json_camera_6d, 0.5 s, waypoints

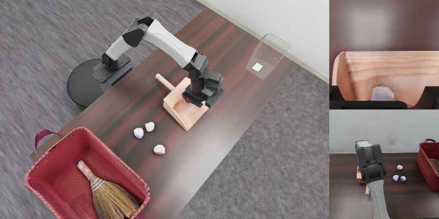R 118 -55 1072, 12 54 83, -68 66 -33, 45. Camera 959, 1 -45 -89
{"arm": {"position": [0.118, -0.055, 1.072], "rotation": [0.724, 0.524, -0.448, -0.678, 0.658, -0.328], "gripper": 0.045}}

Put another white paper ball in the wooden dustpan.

{"arm": {"position": [0.117, -0.070, 0.969], "rotation": [0.720, 0.410, -0.559, -0.651, 0.678, -0.341], "gripper": 0.058}}
